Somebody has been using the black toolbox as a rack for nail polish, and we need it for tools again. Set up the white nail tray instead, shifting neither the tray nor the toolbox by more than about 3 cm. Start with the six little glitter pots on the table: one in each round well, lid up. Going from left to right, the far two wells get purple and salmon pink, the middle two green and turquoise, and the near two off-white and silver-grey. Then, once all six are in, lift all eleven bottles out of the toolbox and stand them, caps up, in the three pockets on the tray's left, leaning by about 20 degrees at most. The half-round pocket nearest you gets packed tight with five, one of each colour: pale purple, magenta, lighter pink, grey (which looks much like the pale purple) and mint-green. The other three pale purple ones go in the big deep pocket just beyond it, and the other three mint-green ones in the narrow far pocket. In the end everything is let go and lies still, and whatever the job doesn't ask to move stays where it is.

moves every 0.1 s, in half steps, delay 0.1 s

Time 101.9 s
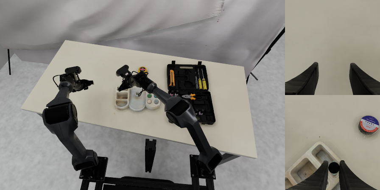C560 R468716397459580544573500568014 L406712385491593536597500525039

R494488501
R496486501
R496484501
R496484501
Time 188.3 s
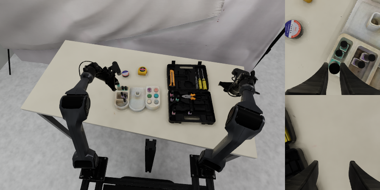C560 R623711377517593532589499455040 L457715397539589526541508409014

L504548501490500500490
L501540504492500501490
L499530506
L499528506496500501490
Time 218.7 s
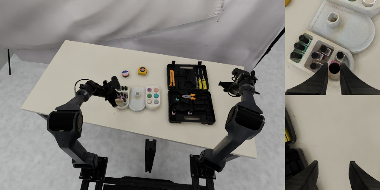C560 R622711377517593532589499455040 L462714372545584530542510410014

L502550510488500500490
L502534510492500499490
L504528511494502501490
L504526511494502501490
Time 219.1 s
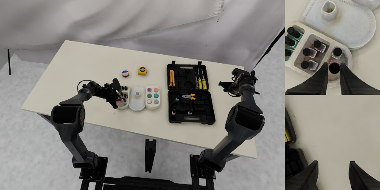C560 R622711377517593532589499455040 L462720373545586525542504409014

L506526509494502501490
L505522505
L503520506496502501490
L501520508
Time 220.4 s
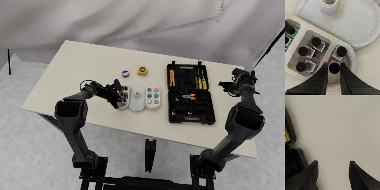C560 R622711377517593532589499455040 L462726374545587520542500409014

L501502504
hold
hold
hold
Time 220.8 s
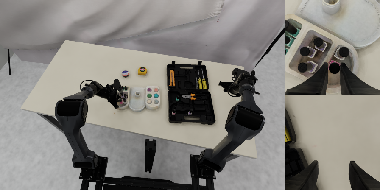C560 R622711377517593532589499455040 L462727375545587521542500409014

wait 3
L502502500498502500490
L506502501
L504502501
L502502498
L497500496498500500514
L497500496
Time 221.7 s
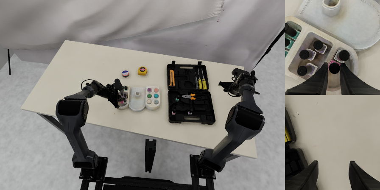C560 R622711377517593532589499455040 L463727375545587521541500409016

L497498496
L497494496500500500491
L497486496502500500491
L497480496504500499495
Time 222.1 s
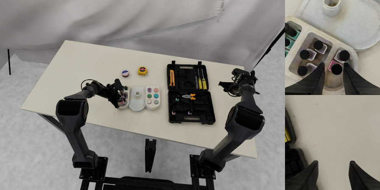C560 R622711377517593532589499455040 L463727375545587521541501409018

L507462495
L515448491502502500500
L540448485500504500508
L562454481498504500508
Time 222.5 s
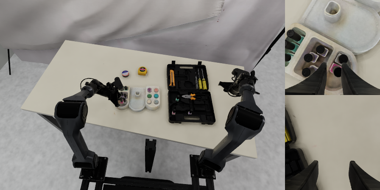C560 R622711377517593532589499455040 L465721376545586523541503409021

L578468480498504500500
L582478479
L582486481500504500500
L581490485
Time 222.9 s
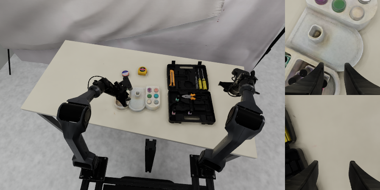C560 R622711377517593532589499455040 L479717372546587519538500407025

L579492490502502500500
L579496490
L579500488500502500500
L581502487
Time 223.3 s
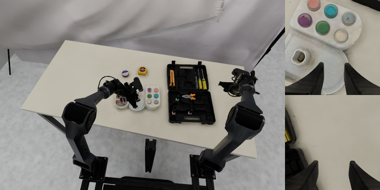C560 R622711377517593532589499455040 L493716369547586519536501407025

L581502487500504500500
L581502489
L579504490500502500500
L579502490500502502500
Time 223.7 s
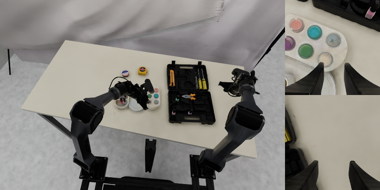C560 R622711377517593532589499455040 L508717367548586517533500406025

L579502490502502502500
L581502489502504500500
L581502489
L581502489500502500500
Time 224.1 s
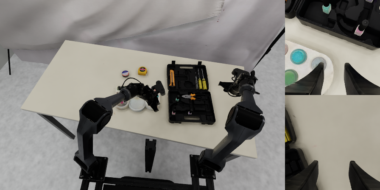C560 R622711377517593532589499455040 L522718364549586515530500405025

L581500489502502500500
L581500489
L579502488500504502500
L579502486
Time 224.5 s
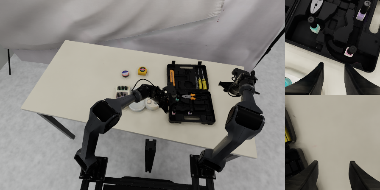C560 R622711377517593532589499455040 L537718363550585516529501404025

L579504486498504502500
L579504486
L579504486500502500500
L577504486500502502500
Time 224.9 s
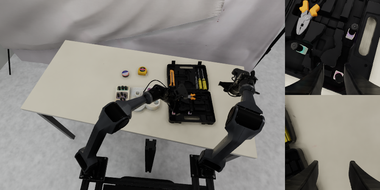C560 R622711377517593532589499455040 L551719360550585514526500403025

L549504491
L541506492
L538506495500500502500
L540506497
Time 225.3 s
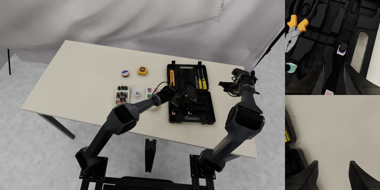C560 R622711377517593532589499455040 L560720358550585513525500403025

L531504494
L522508496
L514512499
L513514502500500502500
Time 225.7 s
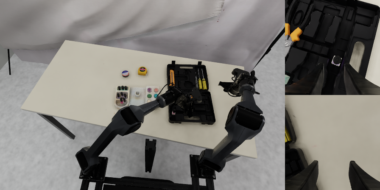C560 R622711377517593532589499455040 L566722357550586513525500403025

L511512502
L511510502
L508508501
L510508500
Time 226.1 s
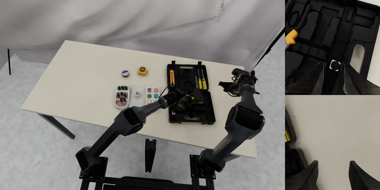C560 R622711377517593532589499455040 L568725357550586512524500403025

L506506501
hold
L499498504
L497496505
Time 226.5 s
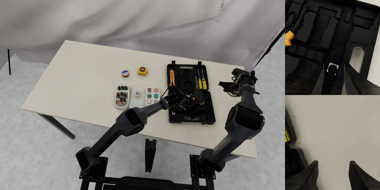C560 R622711377517593532589499455040 L569726356550586512524500403025

L497494505
L497496505
L496496503
L498496502
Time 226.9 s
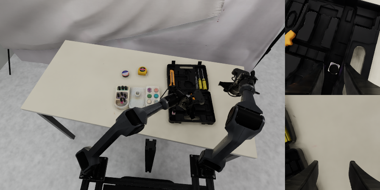C560 R622711377517593532589499455040 L569726357549586513524500403025

L500496502
L500496502
L500496502
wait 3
L500506500
L500512500
L500516500498502500500
L500522500
L498526500498500502500
L500530500
L500528500
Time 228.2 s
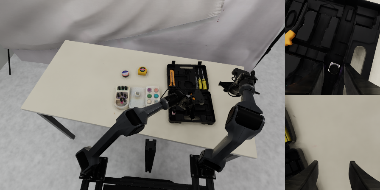C560 R622711377517593532589499455040 L569727357549586512524500403025

L500522502
L500516502
L498516502
L498516502
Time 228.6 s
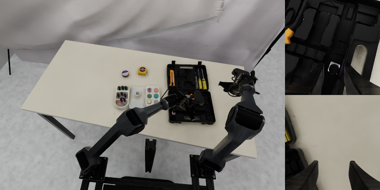C560 R622711377517593532589499455040 L569728357549587512524500403025

L500516502
L498514500498500502481
L498512498498500502481
L500504498498500500492
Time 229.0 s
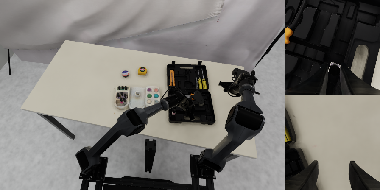C560 R622711377517593532589499455040 L569729357549587513524500403014

L500504498498500500493
L500504498498500500493
L500502498498500500493
hold
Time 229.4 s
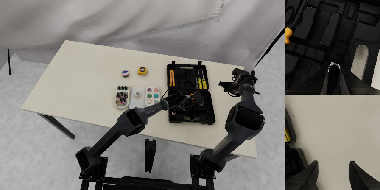C560 R622711377517593532589499455040 L569729357549586512525500403014

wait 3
L498494498
L498484498502502500490
L498462498504502497490
L495438497505500495490
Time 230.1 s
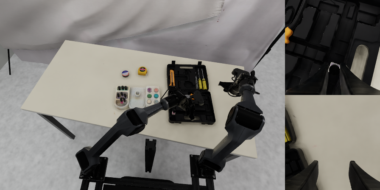C560 R622711377517593532589499455040 L569729357548587512524500403014

L494404499505500495490
L494380503505498495490
L481370508507498495490
L465366510508496497490
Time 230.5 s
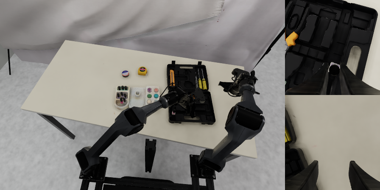C560 R622711377517593532589499455040 L567717356549586512524500403014

L448390514508496497490
L432416519506496499490
L420450521506496499490
L416472519508498499490
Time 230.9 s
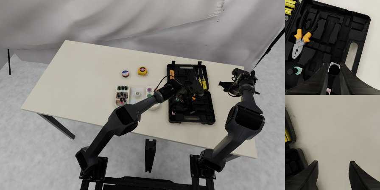C560 R622711377517593532589499455040 L558704358548587514525501403014

L420482517508498497490
L422482516509498494490
L422480518509498494490
L422480518509498494490
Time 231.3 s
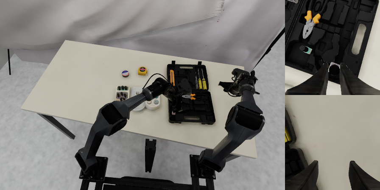C560 R622711377517593532589499455040 L544704359547587515526503403014

L422480518509498494490
L422482518509498494490
L422484516509498494490
L420484517509498496490
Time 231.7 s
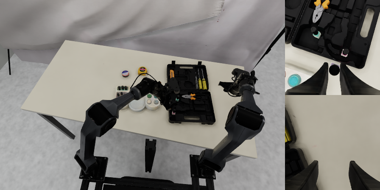C560 R622711377517593532589499455040 L530704362548586517527504404014

L420484517509496496490
L420486517509496496490
L420486517508498497490
L420488517508498497490
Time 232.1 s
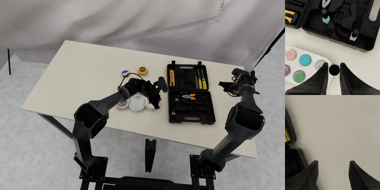C560 R622711377517593532589499455040 L516704364547586519528506404014

L417488515508498499490
L417490515510498498490
L417490515510498498490
L417490515510498498490
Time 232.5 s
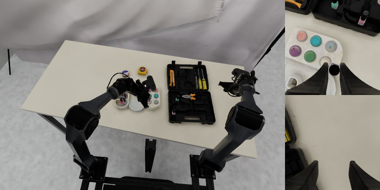C560 R622711377517593532589499455040 L502705366547586521529507404014

L419490515508498499490
L417492513508498499490
L417494511506498499490
L418494507
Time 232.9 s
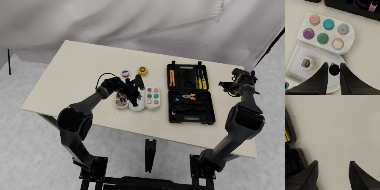C560 R622711377517593532589499455040 L489705369547585524531510405014

L418496507504500501490
L418496505
L420496505504500501490
L421496504
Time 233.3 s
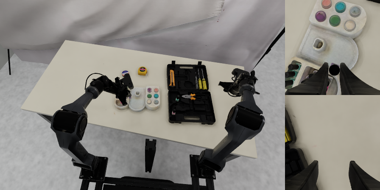C560 R622711377517593532589499455040 L475705371547585526532512406014

L447494501
L453498500504500499490
L457500498
L457502498
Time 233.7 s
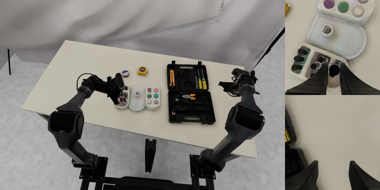C560 R622711377517593532589499455040 L465706373546584528532513406014

L467500498
L477506496
L485512495
L487516494
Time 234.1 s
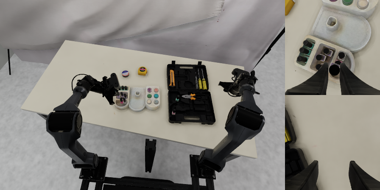C560 R622711377517593532589499455040 L460706373547584529532514406014

L487518496
L487516498
L487516498
L487514498
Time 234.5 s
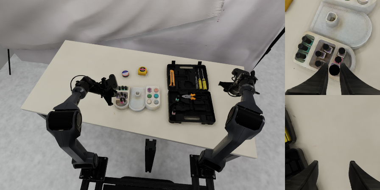C560 R622711377517593532589499455040 L458709373547584528532513406014

L491512498
L494506499
L498504498
hold
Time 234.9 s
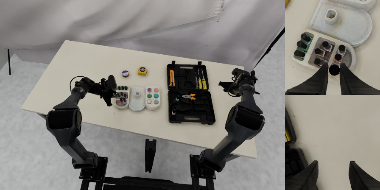C560 R622711377517593532589499455040 L458710373547584527531513406014

hold
hold
hold
hold
hold
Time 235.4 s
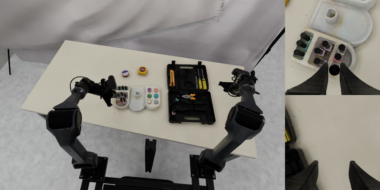C560 R622711377517593532589499455040 L457711373547584528532513406014

hold
hold
L496504503
L495510505498498500490
L497526507494498499490
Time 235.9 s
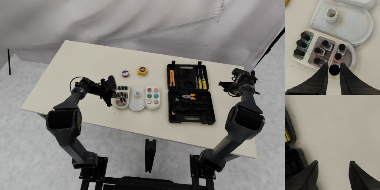C560 R622711377517593532589499455040 L457711373547584528532513406014

L501542508490500500490
L501550508488500500490
L502546512488502500490
L502528512492502499490
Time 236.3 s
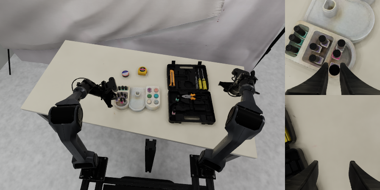C560 R622711377517593532589499455040 L457719373547585522533506406014

L504520509
L507518507496502499490
L505518507
L503518508496502499490
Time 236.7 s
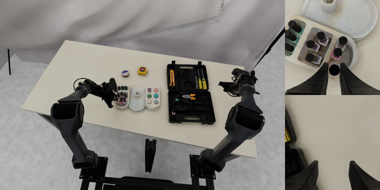C560 R622711377517593532589499455040 L457722374547586519533503406014

L501510508
L502508510498502500490
L500510510
L500514510496500501490
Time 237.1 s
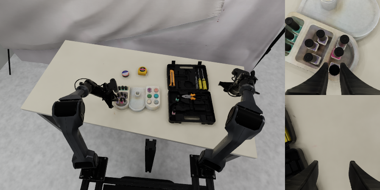C560 R622711377517593532589499455040 L457724375548586518533502406014

L499514508
L499508508
L499504506
L499500506
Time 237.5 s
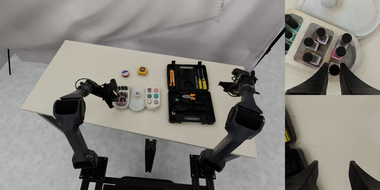C560 R622711377517593532589499455040 L457726375548586517533500406014

L501500506
L501500506
L501500504
hold
hold
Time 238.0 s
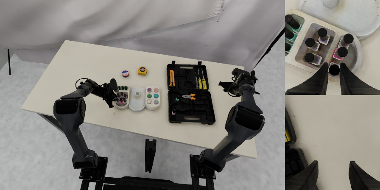C560 R622711377517593532589499455040 L457726375548586517533500406014

hold
hold
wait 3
L500500500500500500514
hold
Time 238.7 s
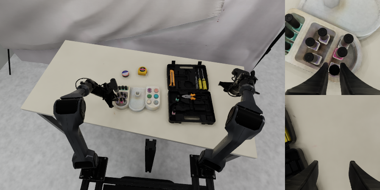C560 R622711377517593532589499455040 L457726376547586517533501406015

L500496500
L500494500500500500491
L500486500502500500491
L502480500506500499495
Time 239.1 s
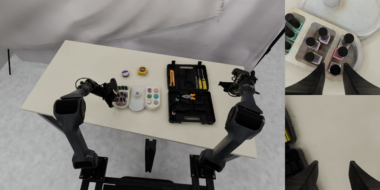C560 R622711377517593532589499455040 L456726376547587517533501406018

L509462496504502499500
L517446495
L543448488500506500508
L564454484500508502508
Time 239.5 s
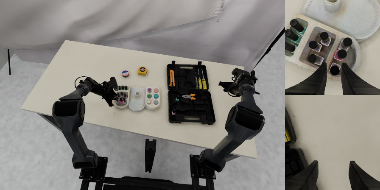C560 R622711377517593532589499455040 L458720376547587518532502405021

L578468482500510502500
L584478479498508502500
L584486481500508502500
L583490485501508504500
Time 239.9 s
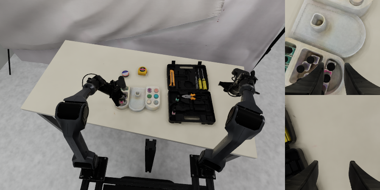C560 R622711377517593532589499455040 L472718372546588513526500404025

L581492487503508504500
L581494489503508504500
L581498487503508504500
L581502487501508504500
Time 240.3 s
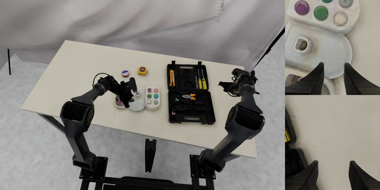C560 R622711377517593532589499455040 L485717369545589510521501402025

L581504487501510504500
L583504487501510504500
L583504487501510504500
L583504487501508504500
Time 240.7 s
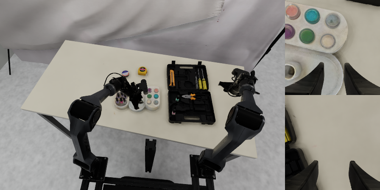C560 R622711377517593532589499455040 L498718366543590507514501401025

L583504485501508506500
L583504485501510506500
L582504483499510504500
L582504481499510504500
